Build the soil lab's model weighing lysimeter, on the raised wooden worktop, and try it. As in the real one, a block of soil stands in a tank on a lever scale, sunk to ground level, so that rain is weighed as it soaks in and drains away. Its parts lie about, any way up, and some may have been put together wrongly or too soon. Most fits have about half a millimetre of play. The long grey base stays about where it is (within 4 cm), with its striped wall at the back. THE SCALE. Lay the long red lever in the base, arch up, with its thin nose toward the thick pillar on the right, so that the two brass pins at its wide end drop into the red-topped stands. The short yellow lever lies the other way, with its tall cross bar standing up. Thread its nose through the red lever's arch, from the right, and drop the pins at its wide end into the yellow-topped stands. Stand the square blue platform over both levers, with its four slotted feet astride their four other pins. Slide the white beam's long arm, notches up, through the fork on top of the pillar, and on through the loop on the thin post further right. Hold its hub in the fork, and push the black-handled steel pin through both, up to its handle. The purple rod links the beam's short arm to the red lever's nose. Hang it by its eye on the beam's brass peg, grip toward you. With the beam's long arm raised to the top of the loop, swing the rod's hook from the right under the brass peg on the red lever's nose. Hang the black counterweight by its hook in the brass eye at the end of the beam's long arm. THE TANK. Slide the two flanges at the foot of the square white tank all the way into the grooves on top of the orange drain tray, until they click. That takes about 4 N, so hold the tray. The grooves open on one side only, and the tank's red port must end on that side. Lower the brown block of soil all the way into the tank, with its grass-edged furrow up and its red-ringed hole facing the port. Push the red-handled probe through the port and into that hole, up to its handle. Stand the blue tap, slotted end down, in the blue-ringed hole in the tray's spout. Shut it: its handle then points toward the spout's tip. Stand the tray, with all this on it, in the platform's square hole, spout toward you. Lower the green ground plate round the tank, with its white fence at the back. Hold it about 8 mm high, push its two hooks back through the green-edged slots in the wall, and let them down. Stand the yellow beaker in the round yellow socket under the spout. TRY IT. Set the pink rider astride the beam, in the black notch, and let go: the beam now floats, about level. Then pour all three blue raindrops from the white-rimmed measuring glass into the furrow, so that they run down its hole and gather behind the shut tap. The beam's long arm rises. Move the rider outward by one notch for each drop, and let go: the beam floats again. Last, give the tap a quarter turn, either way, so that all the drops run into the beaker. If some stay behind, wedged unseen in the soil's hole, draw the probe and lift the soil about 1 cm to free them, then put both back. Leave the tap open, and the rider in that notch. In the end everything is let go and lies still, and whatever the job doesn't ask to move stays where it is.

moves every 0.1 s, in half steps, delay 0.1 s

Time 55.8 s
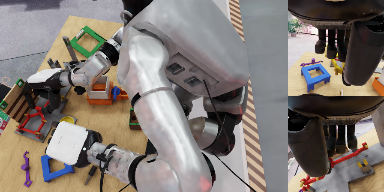C561 R413660327465575444410490543021e487619367 L447647295498579561588530464059e512577261

R500502510508504497490
R501508516506502499490
R498506512
R498506512
R500506510
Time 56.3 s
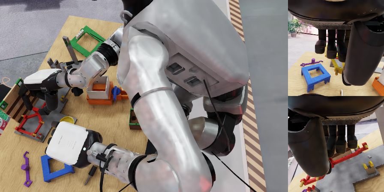C561 R413660327465577446411490544021e486618365 L447647295498579561588530464059e512577261

R500504510
R499504508
R501504504
hold
hold
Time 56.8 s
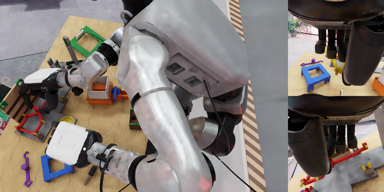C561 R413661328465577447411489544021e486618365 L447647295498579561588530464059e512577261

hold
hold
R500500500
R501502504
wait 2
R500496500
